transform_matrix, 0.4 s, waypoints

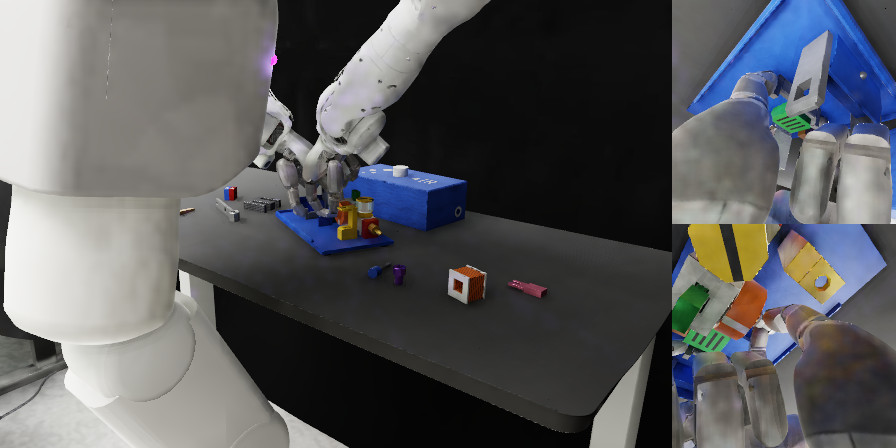R 363 -19 39, 9 -19 -98, -44 -89 13, 3, tips -35 -94 188, -34 -102 189, -19 -80 97, 0 -82 92, 20 -87 81. L 414 64 27, -8 -15 -98, 90 -44 -1, 58, tips -50 68 199, -49 138 200, -17 78 100, 1 80 93, 21 82 84. Camera -416 -699 347, 73 62 -30, 65 -76 0
right matrix: 0.891 -0.444 0.094 0.363 -0.422 -0.887 -0.187 -0.019 0.166 0.127 -0.978 0.039; gripper: 0.003; thumb: -0.035 -0.094 0.188; index: -0.034 -0.102 0.189; middle: -0.019 -0.080 0.097; ring: 0.000 -0.082 0.092; little: 0.020 -0.087 0.081
left matrix: 0.429 0.900 -0.082 0.414 0.886 -0.437 -0.154 0.064 -0.175 -0.006 -0.985 0.027; gripper: 0.058; thumb: -0.050 0.068 0.199; index: -0.049 0.138 0.200; middle: -0.017 0.078 0.100; ring: 0.001 0.080 0.093; little: 0.021 0.082 0.084

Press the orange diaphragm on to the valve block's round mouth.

right matrix: 0.891 -0.443 0.095 0.366 -0.422 -0.888 -0.185 -0.020 0.167 0.125 -0.978 0.040; gripper: 0.000; thumb: -0.035 -0.093 0.188; index: -0.034 -0.103 0.189; middle: -0.019 -0.080 0.096
left matrix: 0.429 0.900 -0.082 0.414 0.886 -0.437 -0.155 0.064 -0.175 -0.006 -0.985 0.027; gripper: 0.015
